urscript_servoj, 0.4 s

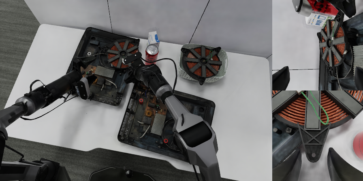R joints 37 140 -114 -1 38 -6, 473 53 54, 41 34 -85, 68 -73 4, 33. L joints 5 95 -38 54 -38 45, 406 209 165, 78 -48 -40, -45 2 -89, 87. Camera 98 -27 859, 34 7 -94, 20 -98 0
servoj([0.6464, 2.4412, -1.9863, -0.0118, 0.6556, -0.1121]) # right
rq_move(171) # right
servoj([0.0848, 1.6505, -0.6595, 0.9464, -0.6635, 0.7859]) # left
rq_move(33) # left

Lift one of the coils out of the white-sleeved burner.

servoj([0.6505, 2.4218, -1.9981, -0.0135, 0.6345, -0.0957]) # right
rq_move(30) # left
